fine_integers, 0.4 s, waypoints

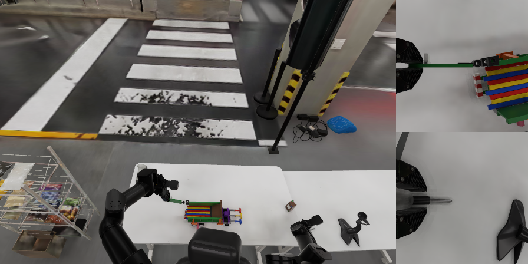R 351 -720 -19, 17 -61 -78, -96 -27 1, 25. L 511 223 123, -5 -25 -97, -98 20 0, 6. Camera -95 78 1398, 69 -4 -72, -2 -100 3
35126,-72048,-1941,20992,-15823,7410,2508,51056,22288,12260,18541,-22728,2408,610

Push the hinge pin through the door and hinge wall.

35239,-72745,-2740,20953,-15851,7412,2512,51050,22193,12183,18502,-22742,2405,0
